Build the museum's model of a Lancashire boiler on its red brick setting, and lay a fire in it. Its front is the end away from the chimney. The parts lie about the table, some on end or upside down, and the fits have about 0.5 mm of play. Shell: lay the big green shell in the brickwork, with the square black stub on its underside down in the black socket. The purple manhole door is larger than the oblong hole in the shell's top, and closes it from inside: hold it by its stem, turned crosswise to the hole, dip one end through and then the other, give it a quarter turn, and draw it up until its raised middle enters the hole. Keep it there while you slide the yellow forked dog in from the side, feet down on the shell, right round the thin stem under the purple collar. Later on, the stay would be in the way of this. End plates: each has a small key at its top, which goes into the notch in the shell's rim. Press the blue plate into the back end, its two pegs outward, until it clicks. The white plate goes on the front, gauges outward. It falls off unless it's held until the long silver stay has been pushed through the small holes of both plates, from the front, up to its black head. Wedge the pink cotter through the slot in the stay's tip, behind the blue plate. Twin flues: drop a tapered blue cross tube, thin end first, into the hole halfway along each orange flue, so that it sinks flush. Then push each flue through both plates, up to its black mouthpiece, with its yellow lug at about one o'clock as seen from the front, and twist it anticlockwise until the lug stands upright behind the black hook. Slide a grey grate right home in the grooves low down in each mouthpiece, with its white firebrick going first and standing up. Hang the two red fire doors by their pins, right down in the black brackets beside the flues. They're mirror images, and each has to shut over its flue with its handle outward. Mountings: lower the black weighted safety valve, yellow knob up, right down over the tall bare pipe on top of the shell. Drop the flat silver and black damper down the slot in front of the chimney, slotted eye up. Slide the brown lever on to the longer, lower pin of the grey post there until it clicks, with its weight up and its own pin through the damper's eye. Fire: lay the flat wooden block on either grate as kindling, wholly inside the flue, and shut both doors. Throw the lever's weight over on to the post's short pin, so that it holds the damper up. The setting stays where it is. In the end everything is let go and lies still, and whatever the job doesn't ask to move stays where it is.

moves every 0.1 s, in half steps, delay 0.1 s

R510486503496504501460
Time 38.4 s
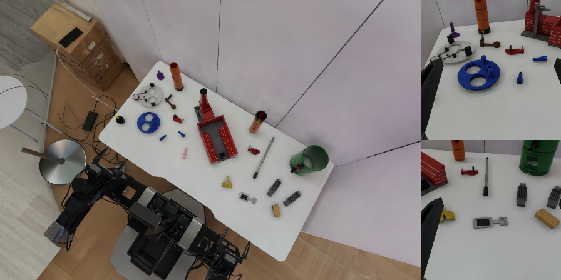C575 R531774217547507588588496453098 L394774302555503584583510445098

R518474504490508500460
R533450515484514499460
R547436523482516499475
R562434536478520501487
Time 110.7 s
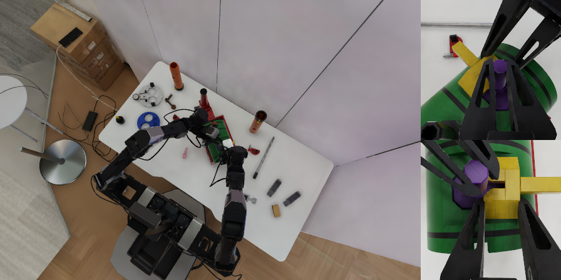C575 R520793316483571569595495529027 L516784316582541460456500410013

R467502492496490505490
R467500492498490507490
R467500492498490507490
R467500492498490507490
R467500492498490507490
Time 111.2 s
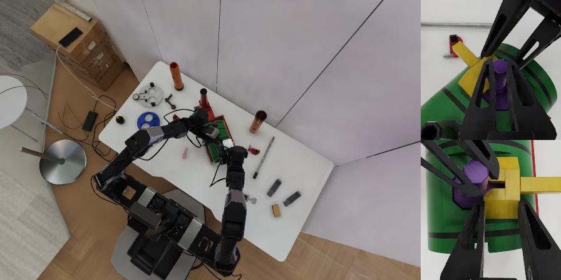C575 R520793316483571569596495529027 L516784316582541460456500410013

R467500492498490507490
R467498492498490507490
R467498492498490507490
R467502492498490507490
R467504492496490505490
R478506497496490505490
R487506499496490505490
R496506501496492505490
R504506502498494504490
R514506505
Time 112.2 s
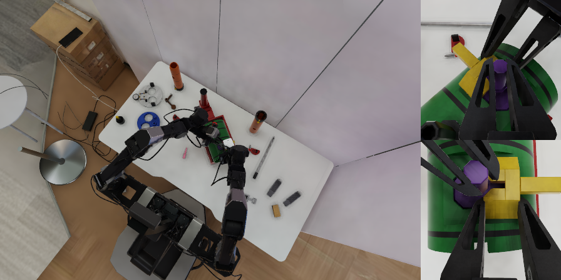C575 R520794316479571568595497532027 L516784317582541461457500410013

R520506507
R523506508499500498490
R526506508
R524506505
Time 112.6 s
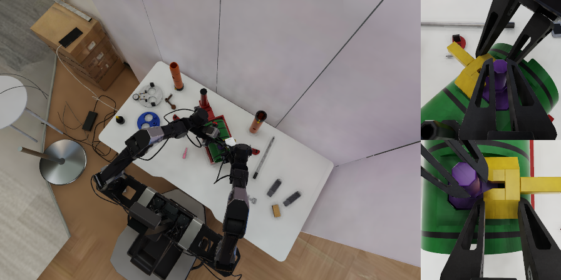C575 R522794317477571567594497535027 L516784317583541461457501410013

R513504501
R500500497502502499490
R494498495
R491496494
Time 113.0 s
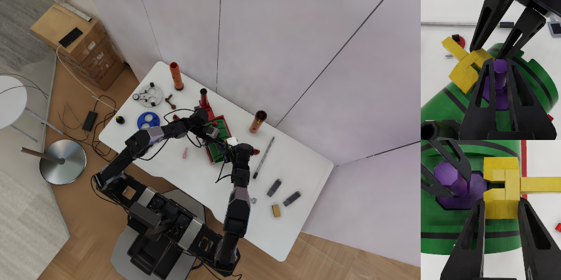C575 R524794318478570568594496534027 L516784317582541461457500410013

R493496498
R497496500
hold
hold
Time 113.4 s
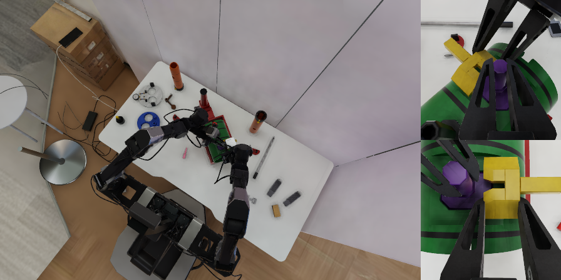C575 R523794317478571567594496534027 L516784317582541460457500410013

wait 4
R499498498
R496500498
R495504496
R492504496
R490502497
R490502497
